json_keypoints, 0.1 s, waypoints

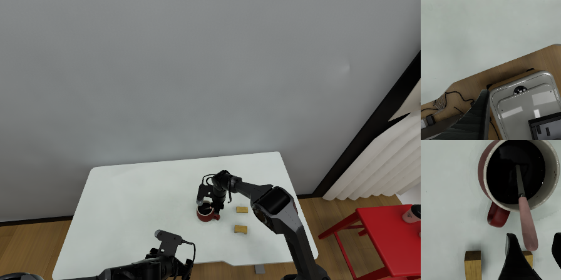R 349 -63 129, 1 8 -100, 98 -22 -1, 37. L 111 99 262, 33 -16 -93, -35 -93 3, 92. Camera -45 -29 1039, 65 -3 -76, -8 -100 -3
{"right": {"points": [347.2, -72.4, 248.4, 320.9, -56.7, 129.0, 376.4, -69.1, 128.6]}, "left": {"points": [72.1, 117.6, 373.5, 91.6, 46.6, 263.5, 131.1, 150.9, 259.8]}}

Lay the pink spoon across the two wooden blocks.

{"right": {"points": [345.6, -71.0, 241.7, 320.0, -54.4, 122.3, 374.6, -66.5, 122.0]}, "left": {"points": [72.2, 116.3, 373.7, 91.4, 45.5, 263.3, 131.3, 150.7, 260.3]}}
